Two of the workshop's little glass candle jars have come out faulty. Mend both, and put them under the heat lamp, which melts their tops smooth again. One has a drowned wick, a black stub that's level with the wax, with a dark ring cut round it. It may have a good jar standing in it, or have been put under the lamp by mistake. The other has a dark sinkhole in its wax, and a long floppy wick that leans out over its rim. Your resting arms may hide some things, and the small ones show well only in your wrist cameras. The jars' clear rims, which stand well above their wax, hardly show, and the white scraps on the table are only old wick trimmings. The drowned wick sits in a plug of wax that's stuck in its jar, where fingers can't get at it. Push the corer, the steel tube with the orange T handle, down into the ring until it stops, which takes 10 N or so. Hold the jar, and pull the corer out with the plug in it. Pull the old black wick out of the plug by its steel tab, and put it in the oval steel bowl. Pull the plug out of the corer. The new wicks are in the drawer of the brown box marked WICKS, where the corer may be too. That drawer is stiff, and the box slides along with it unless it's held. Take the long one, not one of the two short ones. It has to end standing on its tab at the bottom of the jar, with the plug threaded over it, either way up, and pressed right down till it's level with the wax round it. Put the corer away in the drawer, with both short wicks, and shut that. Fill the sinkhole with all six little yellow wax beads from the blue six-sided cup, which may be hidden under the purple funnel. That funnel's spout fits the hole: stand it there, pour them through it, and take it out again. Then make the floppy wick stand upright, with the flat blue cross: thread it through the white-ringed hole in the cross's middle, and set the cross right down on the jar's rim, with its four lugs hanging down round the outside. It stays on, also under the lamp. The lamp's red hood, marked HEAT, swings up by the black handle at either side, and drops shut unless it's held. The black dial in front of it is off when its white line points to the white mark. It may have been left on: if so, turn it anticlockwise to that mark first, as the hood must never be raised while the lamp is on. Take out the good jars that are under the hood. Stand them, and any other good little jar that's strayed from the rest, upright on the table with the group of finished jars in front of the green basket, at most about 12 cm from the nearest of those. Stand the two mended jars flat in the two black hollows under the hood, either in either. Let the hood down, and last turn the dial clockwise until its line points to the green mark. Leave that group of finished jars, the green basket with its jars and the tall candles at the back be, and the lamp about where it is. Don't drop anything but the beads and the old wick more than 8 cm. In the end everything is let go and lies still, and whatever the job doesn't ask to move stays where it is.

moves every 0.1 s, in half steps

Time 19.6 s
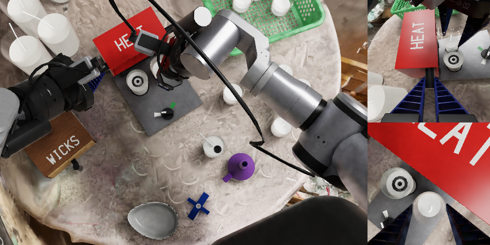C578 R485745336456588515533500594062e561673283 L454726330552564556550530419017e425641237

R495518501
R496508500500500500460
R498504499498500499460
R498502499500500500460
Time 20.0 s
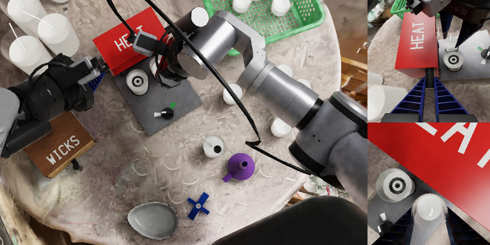C578 R484747337456589515533500594049e560672283 L454726330552564556550530419017e425641237

R501502498500500500460
R501502498500500500460
hold
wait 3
R501492498
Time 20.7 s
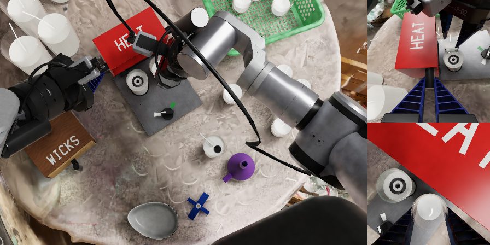C578 R484747336456589515533500594049e560673283 L454726330552564556550530419017e425641237

R501482498
R515452498500510500490
R530430493501520503490
R546416490501528505490
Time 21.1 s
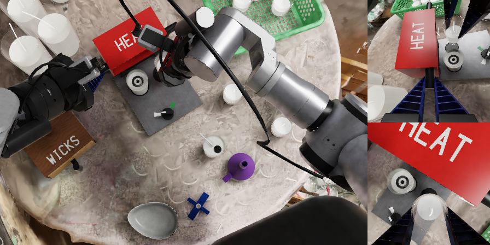C578 R489736335458589519544501590049e566674282 L454726330552564556550530419017e425641237

R558412486501536505490e567514494
R572420492501542505490e565510493
R579430496501542505490
R590448505499546502490
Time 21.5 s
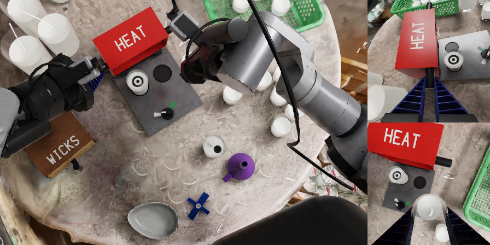C578 R502723333462587530567504574049e578677280 L454726330552564556550530419017e425641237

R597458514497548501490
R603472520496546500490
R606482526497544498490
R607490532495544497490e551484505
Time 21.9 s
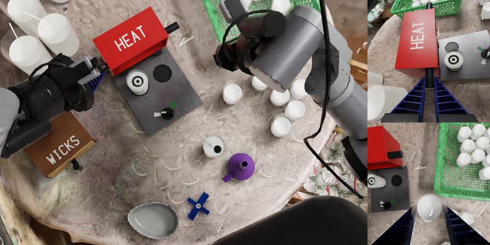C578 R526716338477589539590505543049e587678278 L454726330552564556550530419017e425641237

R605494531495544497490e553478509
R609500533497544493490
R605504531497544493490
R608510530497546493490
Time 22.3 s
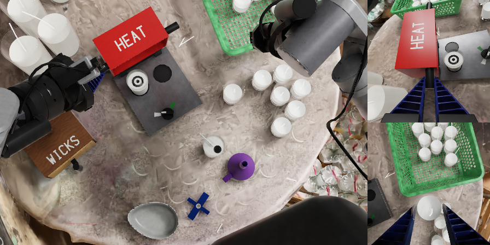C578 R548716345493590542599502511049e595675279 L454726330552564556550530419017e425641237

R607518527497546493490e542482500
R602534517499548495490e542486493
R598546512501550494490
R579570496502548497490
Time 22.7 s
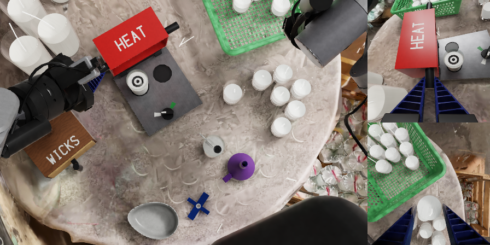C578 R569724349512590542597499474049e600674276 L454726330552564556550530419017e425641237

R561586488503546499490
R542598476503540499490
R531598476504534500490
R513568482502518501490
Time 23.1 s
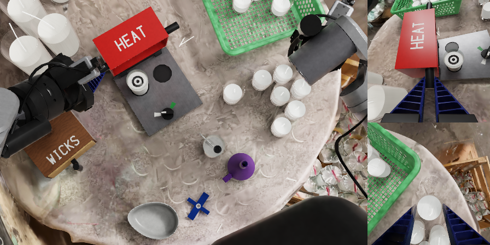C578 R577741346522589540586501450049e599680269 L454726330552564556550530419017e425641237

R506536490
R501510503
R502504501
hold
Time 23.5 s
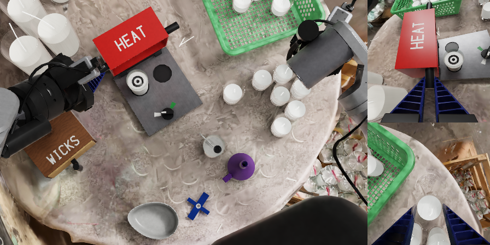C578 R578745345524589539585500448049e598681267 L454726330552564556550530419017e425641237

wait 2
R500506500
R500512500
R500516500
R503516499
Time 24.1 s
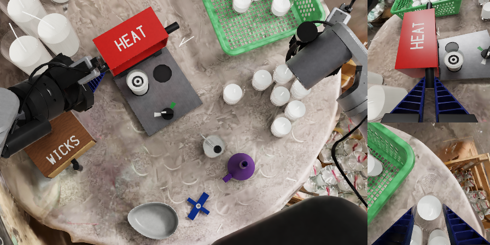C578 R578747345523589540585501448049e598681267 L454726330552564556550530419017e425641237

R503516499
R501510498
R499508497
R501508498
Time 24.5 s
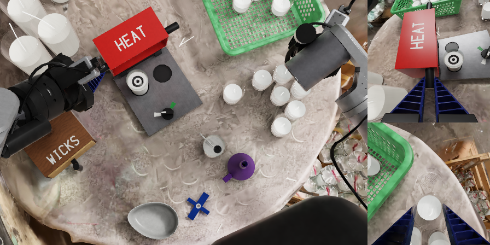C578 R578749345523589540585501448049e598681267 L454726330552564556550530419017e425641237

R501506498
hold
hold
hold
R500502500501500498514
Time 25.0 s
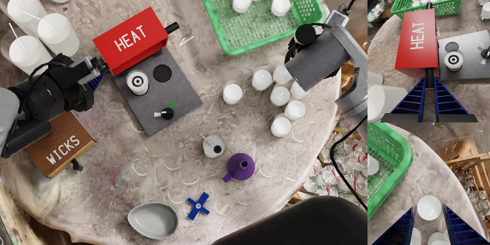C578 R578750345524589540585501448050e598682267 L454726330552564556550530419017e425641237

R500500500501500498513
R498500499500500500510
hold
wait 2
R499486497
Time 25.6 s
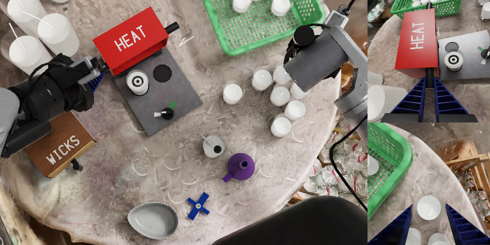C578 R578750345524588540585500448060e597682267 L454726330552564556550530419017e425641237

R497472493
R493446489
R489428484
R462430486506486501500
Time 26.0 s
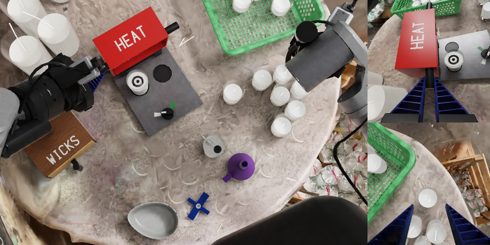C578 R575739342524588541586500449060e599681267 L454726330552564556550530419017e425641237

R437442485508474502500
R409462480510460503500
R390474481512450503500
R383484476515446502505
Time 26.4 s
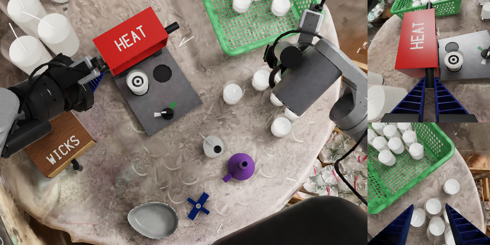C578 R559731339511586551596505472060e599681266 L454726330552564556550530419017e425641237

R381488477514446504505
R382494475514446504500
R381494477514446504500
R382498475514446504500
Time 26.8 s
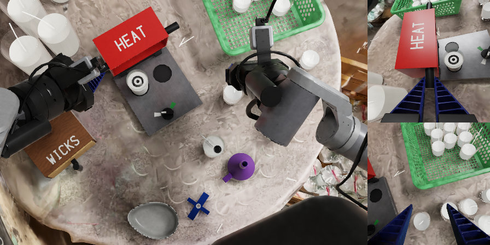C578 R534730334486580559599508512064e598682265 L454726330552564556550530419017e425641237

R382500478514446504500
R383504476515448502505
R384508479515448502505
R383514476515448502500
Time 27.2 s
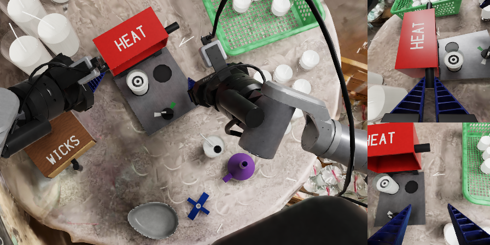C578 R506730329458571556584506555068e594682269 L454726330552564556550530419017e425641237

R387516478514448504500
R388522477512448503500
R392526482513452501500e453496523
R420524485511464502500e460498516
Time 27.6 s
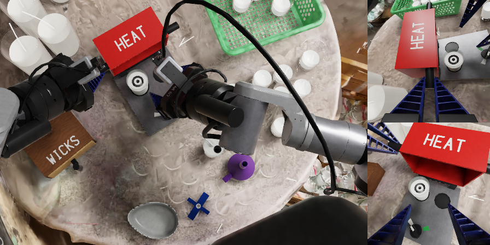C578 R482735324438565543558502581068e587681273 L454726330552564556550530419017e425641237

R450518491506476501500
R479510499504488498500
R493502503
hold
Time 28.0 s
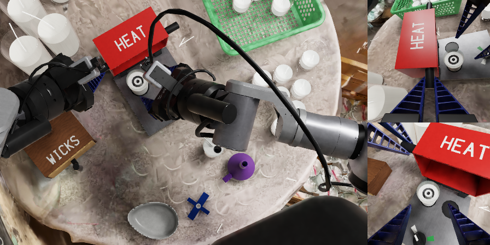C578 R478736324435564540552500585069e584680275 L454726330552564556550530419017e425641237

hold
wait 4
R496508502
R491516504
R480530509499500502492
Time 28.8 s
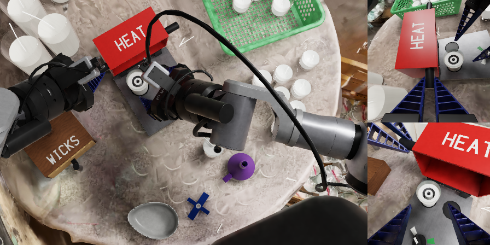C578 R477738324435565540552500586069e583680275 L454726330552564556550530419017e425641237

R473540514500500500492
R474542517500502500495
R473536518
R482526515
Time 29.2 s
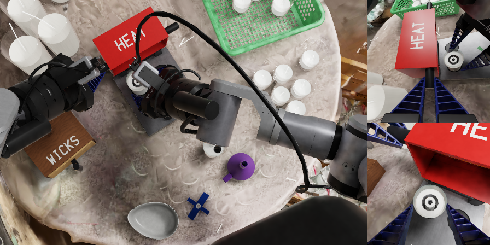C578 R471746327434564540552500585062e575681275 L454726330552564556550530419017e425641237

R489516510
R495506504500500500460
R499502502500500500460
R499500502500500500460
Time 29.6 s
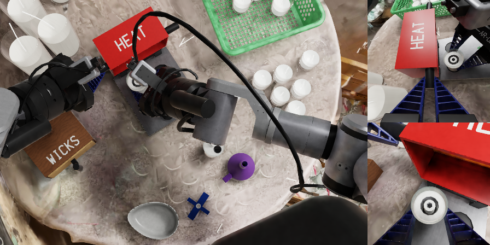C578 R470748328435564540552500585047e572681275 L454726330552564556550530419017e425641237

R499500502500500500460
R500500500500500500460
R500500500500500500460
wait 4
R500490500
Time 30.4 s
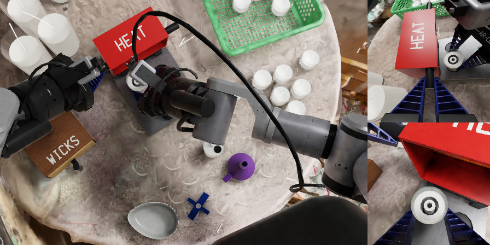C578 R470748328435565540552500585047e573681276 L454726330552564556550530419017e425641237

R500480500
R497466477502492501490
R497458454502486501490
R499472420501478503490
